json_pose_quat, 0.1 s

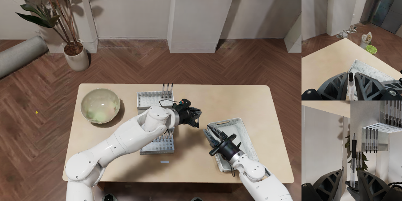R 532 -228 263, 77 62 -15, -63 78 0, 21. L 581 -179 321, 45 -76 -48, -76 -61 25, 9. Camera 68 8 1300, 50 2 -87, 6 -100 0
{"right": {"position": [0.532, -0.228, 0.263], "rotation": [0.614, -0.251, 0.716, 0.218], "gripper": 0.021}, "left": {"position": [0.581, -0.179, 0.321], "rotation": [0.314, 0.801, -0.314, 0.402], "gripper": 0.009}}

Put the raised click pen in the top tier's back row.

{"right": {"position": [0.520, -0.243, 0.266], "rotation": [0.615, -0.249, 0.717, 0.216]}, "left": {"position": [0.600, -0.148, 0.337], "rotation": [0.302, 0.800, -0.317, 0.410], "gripper": 0.000}}
